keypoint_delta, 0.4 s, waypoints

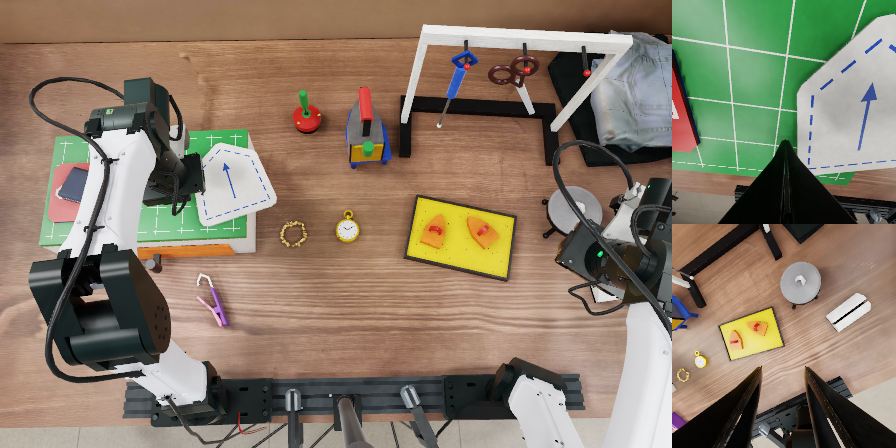R 350 676 182, 7 93 37, 85 14 -51, 42. L -263 773 310, -1 100 3, 98 0 18, 0. Camera 903, 0 95 32, 100 0 0

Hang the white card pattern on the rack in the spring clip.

R435532497453464532448502528 L492465500499501499500501499
